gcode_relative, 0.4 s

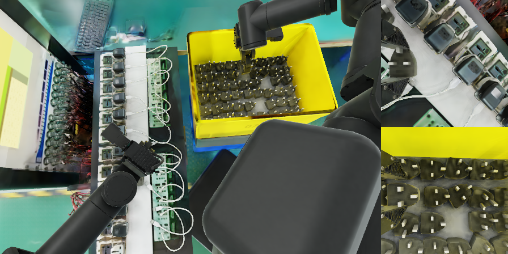R 297 -508 4, -14 -15 -98, -73 69 0, 43. L 376 86 72, 32 2 -95, 4 -100 0, 47. Camera 164 40 817, 17 -20 -97, -76 -65 0

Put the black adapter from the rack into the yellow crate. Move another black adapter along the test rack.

T1 G91 G1 X-0.2 Y-0.8 Z-13.0 A0.0 B0.0 C0.0 S15.3
T2 G91 G1 X5.8 Y1.2 Z-13.7 A0.0 B0.0 C0.0 S14.7
